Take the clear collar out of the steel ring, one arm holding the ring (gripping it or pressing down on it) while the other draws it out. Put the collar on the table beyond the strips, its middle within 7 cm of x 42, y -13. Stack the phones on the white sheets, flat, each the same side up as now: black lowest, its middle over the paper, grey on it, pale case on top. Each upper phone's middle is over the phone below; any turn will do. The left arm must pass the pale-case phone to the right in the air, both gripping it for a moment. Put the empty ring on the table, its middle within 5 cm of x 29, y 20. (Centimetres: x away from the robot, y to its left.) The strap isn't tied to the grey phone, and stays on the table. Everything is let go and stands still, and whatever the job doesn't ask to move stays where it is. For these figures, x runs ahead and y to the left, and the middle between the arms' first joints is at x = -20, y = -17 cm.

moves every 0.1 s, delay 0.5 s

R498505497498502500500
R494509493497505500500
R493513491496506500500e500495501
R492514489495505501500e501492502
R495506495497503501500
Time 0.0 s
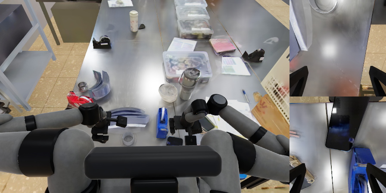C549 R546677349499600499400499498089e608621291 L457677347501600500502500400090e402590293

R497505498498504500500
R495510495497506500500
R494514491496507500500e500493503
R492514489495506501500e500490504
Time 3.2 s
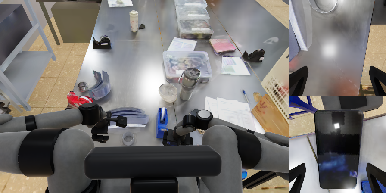C549 R540699340498599483402502521089e605616296 L457677347501600500502500400090e402590293

hold
hold
R499504501 L496501504501500500460
R500507501 L491503507502500501460
R500509501 L488503509503500501460
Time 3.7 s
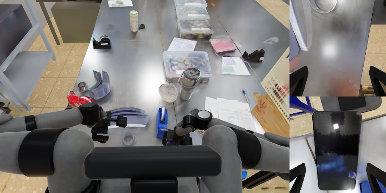C549 R540700339497599483402501522089e605617296 L457677347501600500502500400090e402589293

R500508500 L485504511503500501460
R499508501500501501500 L486504511503500501462e503491499
R499506501 L488504510503500502479e504491501
R500505501 L491501510
R500504501 L494501512503501500500
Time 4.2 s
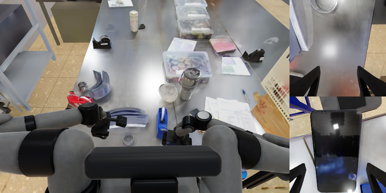C549 R540702340497598483403501522089e604618296 L454678349501600502502502400030e402588292

R501505501 L491502511504501500500
R500504501 L488503511503501501500
R500504501 L486504510503500502500
R500504501 L486504510503500501500
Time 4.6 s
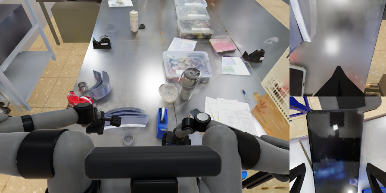C549 R539705340496598483403500523089e604620296 L449680352499600505502505400000e403587291

R501505501 L488504510503500501500
R500503501 L488503509e502496501
R500502501 L489503508502500501500e502496501
R500502502 L491502510503501500500
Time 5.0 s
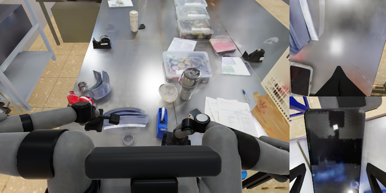C549 R539707340496598483403500523089e604621296 L445681356498600509501509400000e403587291

R501503502 L491502511503501500500
R501503501 L489502511503500501500
R500503501 L488504510503500501500
R500503501 L488505510503501501500
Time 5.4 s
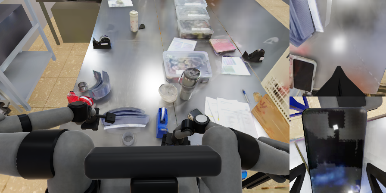C549 R539708340496598483403500523089e603622296 L440683359496599511501511401000e403587291

R500503501 L488504510503501501500
R501502501 L490503509
R501501501500500500460 L489503509502500501500
R501500502500500500460 L488503510503500501500
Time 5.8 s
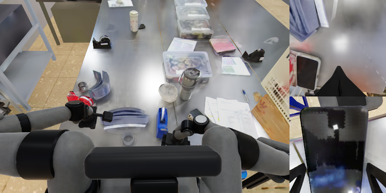C549 R539709340496598483403500523089e603623296 L437683363496599515500515401000e403587291

R500500502500500500460 L488504510503500501500
R500500502500500500460 L488504509503500501500
R500500502500500500460 L488504510503501501500
L489504510503501501500
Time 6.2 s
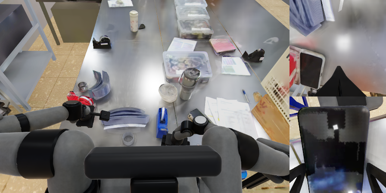C549 R539710340496598482403500523081e603624296 L433685366495598517500517401000e402587292

L488504510503500501500
L491504508
L492504509503501501500
L491504510503501501500
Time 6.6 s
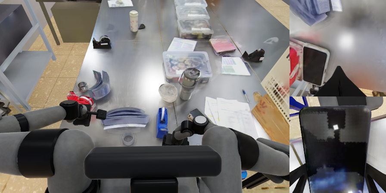C549 R539710340496598482403500523081e603624296 L427686370494597521499521402000e402588292

L491504510503501501500
L490504511503501501500
L491504510503501501500
L490505510
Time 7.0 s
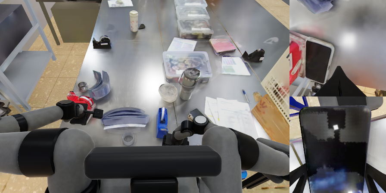C549 R539710340496598482403500523081e603624296 L423687373492597524499524403000e402590292

L490505510503501501500
L492504509
L493504508502501500500
L492504510503501500500
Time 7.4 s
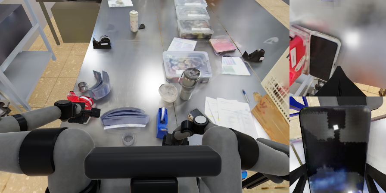C549 R539710340496598482403500523081e603624296 L418689377491596528499528404000e402591293

L490504511503500501500
L490505509502500501500
L492504510503501500500
L491504511503501501500
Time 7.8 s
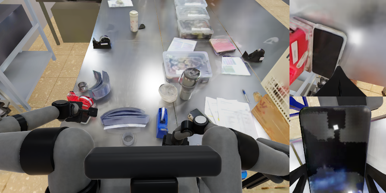C549 R539710340496598482403500523081e603624296 L415690379490595530498530405000e402592294

L490505510503501501500
L494504508
R500497501 L493504508502501500500
R501494502 L491504510503500501500
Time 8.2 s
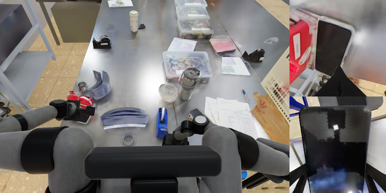C549 R539710340496598482403500523081e603624296 L410691383489594534498534406000e402594295

R501492502 L490505510503500501500
R501491502 L491506509502501501500
R501489502 L491505509502501501500
R500489502 L492504509503501500500
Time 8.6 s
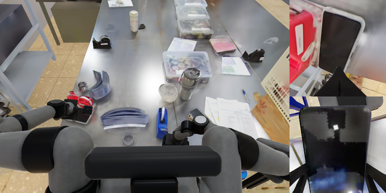C549 R539710340496598482403500523081e603624296 L405693387488592537497537407000e402597296

R500490502 L494504508
R501491502 L493504507502500501500
R501492502 L496503506
R501492502 L497503506
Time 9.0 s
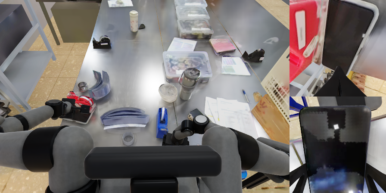C549 R539709340495598482403499523081e603623296 L401694390487591539497539408000e403599297

R501491502 L496503506502501500500
R501491501 L495503505
R501492501 L496504504
R501492502 L497502505501500500500
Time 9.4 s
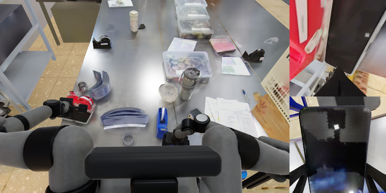C549 R539706340495598482403499523081e604621296 L398695393486590542497542409000e403601299

R500492502 L498502504502501500500
R501492502 L498502504
R501493501 L497503503
R501493501 L498502504
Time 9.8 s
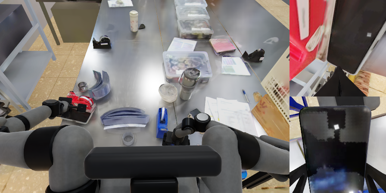C549 R539705340495598482403499523081e604620296 L395696394486589543497543410000e403602299

R500493501e501490503 L499502504501500501500
R501492502e501490503 L498503503
R501493503 L498503504
R501495501 L496502504502500500500
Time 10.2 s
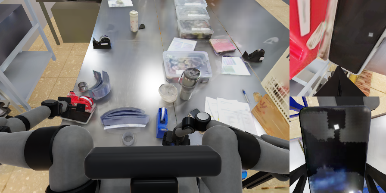C549 R539703340495598482403499523081e604619296 L394697396486588544496544410000e404603300

R501494501 L497502504
R501494502 L498503503
R500494502 L499502502
R499495501 L501501502
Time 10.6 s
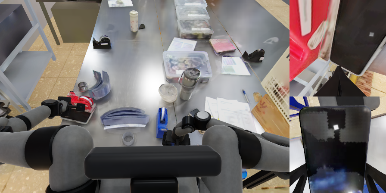C549 R539702340496598482403500523081e604617297 L392697397485588545496545411000e404604301

R499495501 L502501501
R500496501
R500496501
R500497501
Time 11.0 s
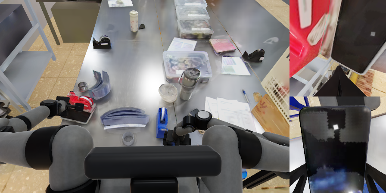C549 R540701340496598482403500523081e604616297 L391697398485587546497546411000e404605301

R500498501
hold
hold
hold
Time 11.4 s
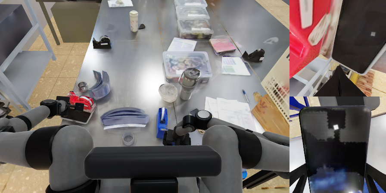C549 R539700340496598482403500523081e604616297 L391698398485587546496546411000e404605301

R505500503501504499490 L502504503500503501500
R511500505501508499490 L505508505500506501500
R514501506500509500490 L507511505500507500500
R513501506500509501490 L507511505500506499500
R513502506500510501490 L506511505500506500500
R515503506500510500490 L506510506501506500500
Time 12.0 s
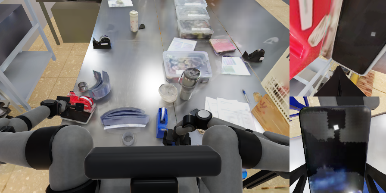C549 R540700341496598483403500525081e605615297 L392698399485587547494546412000e405606302

R515504506499510500490 L508511505500506500500
R515504506499510500490 L507511505500507500500
R511503505500507500490 L505507503500504500500
R511503504500507500490 L502503501
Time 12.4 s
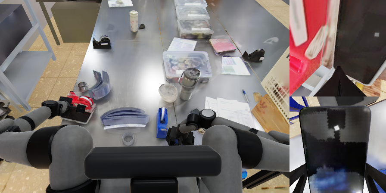C549 R544699343494599484407500536081e606612295 L394702401490587548486546413000e406610304

R512503505500509501490 L501502499
R516504507500510500490 L500502499
R517504507500510500490 L500502499
R510503504500506501490 L500502499
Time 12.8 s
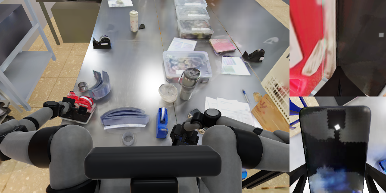C549 R549699346492599485412501548081e607609294 L396706403494587549479547414000e408613306

R511503504500506500490 L500502499
R512503506500509500490 L499502499
R516503507501511500490 L500503499
R517503507501510500490 L500503499
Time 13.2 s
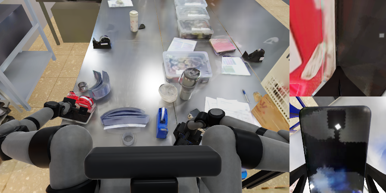C549 R554699348490598486418500558081e608607293 L397706403494587549479547414000e408613306

R511503504500506500490
R511503505500507500490 L500502496
R512503506500509501490 L502504492
R518503508500510500490 L503506489
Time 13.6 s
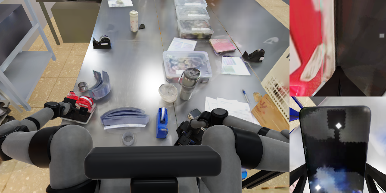C549 R558700350489599487425500566081e608605293 L397707403494587549478547414000e408614306

R518503507500510499490 L503507487
R511503504501507500490 L502507489
R510503505501507500490 L502508487
R514503506500509500490 L504507485
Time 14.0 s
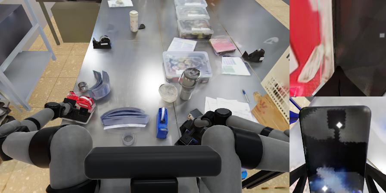C549 R562700352487598488432500573081e608604292 L397707402493586550478548415000e408613306

R517503507500510500490 L505507483
R518502508501510500490 L504507483
R511502505501506500490 L502507486
R512503505500507499490 L503507486
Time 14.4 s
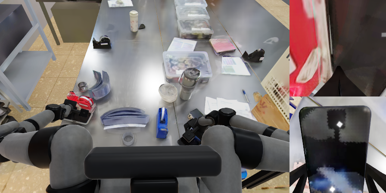C549 R565700354486598490439500579081e609603292 L398707401493586551478549416000e407612304

R514503506500509500490 L504507484
R517503508501510500490 L505507482
R517502508501510500490 L505507482
R511502505500506500490 L503507486
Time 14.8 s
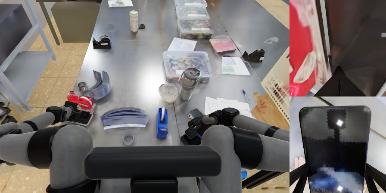C549 R570700357485598491449500586081e609602291 L400707397493585552478549416000e405611302

R513503505501507499490 L503507485
R514503506501509500490 L504507483
R517503507500510500490 L505507481
R519502507500510499490 L505507482
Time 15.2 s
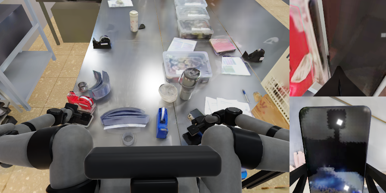C549 R574700359484598493459500591081e609601291 L402707394493585552478549416000e404609300

R512502505501506499490 L503507486
R510502505501506500490 L503507485497499499500
R514502507501509500490 L504507483497499499500
R519502508501511499490 L505507481
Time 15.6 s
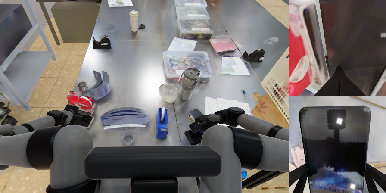C549 R579701361483598494468500595081e609601291 L403707391493585552478549416000e404608299

R517503508501510500490 L505507481
R511503505500506500490 L504507485
R512502506501506499490 L501501490
R511502506500508500490 L500495492497499499500
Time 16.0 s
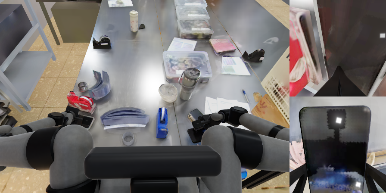C549 R584701363483598496480500598081e609601291 L405707388493585552478549416000e403606297

R514503507500510500490 L499490494
R516503508501510500490 L497486498
R511502505501507500490 L496486501
R512502507501507500490 L494488501496499501540
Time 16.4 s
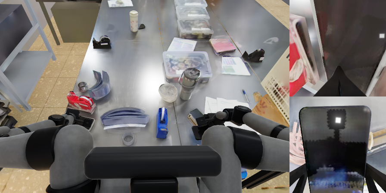C549 R588701365483599498489501599081e609601291 L406707385494586551478549415000e402605296

R514502507501509500490 L494491500492498501540
R517502508501510499490 L494488503491498501540
R516503508501510499490 L494487504492498501540
R510502506501506500490 L496490505496498501540
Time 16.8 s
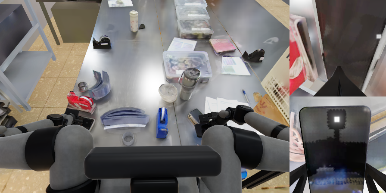C549 R592701367483599500501501600081e609602292 L405703384493587549478546414005e402602295

R510502506501506500490 L498492504495498500531
R513502507501509500490 L497494502492498501514
R517502509501511500490 L494490504492498501500
R517502509501510500490 L495488506493498501500
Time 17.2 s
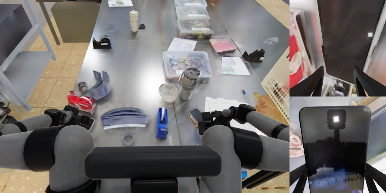C549 R597701369484599501512501599081e609603292 L403701383491592538479536409058e402600295

R511502506501506499490 L498493503496499500500
R510502505500506499490 L500495502496499500500
R512502506501508500490 L498495501494499500500
R516501508501510500490 L497492504494499500500
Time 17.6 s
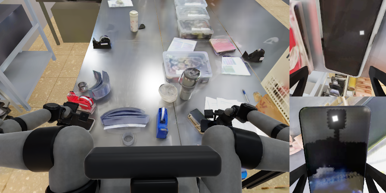C549 R602701372484599504524500597081e608604293 L400698384487595528481526405089e403599297

R517501509501510499490 L497491505494498501500
R511502506501506500490 L499494502496499500500
R509501506501506500490 L500495502497499500500
R514500507501509500490 L498495502495499500500
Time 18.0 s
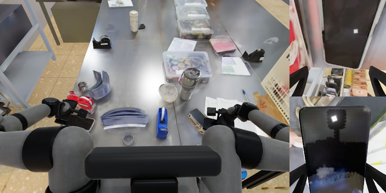C549 R605702374484599505531501595081e608606294 L399697384486597522482519403089e403598299

R517500508500510499490 L497494503495499501500
R517500509500510499490 L498493504495499501500
R509500507501506500490 L500496502496499500500
R509501505501506500490 L499497503498500500500
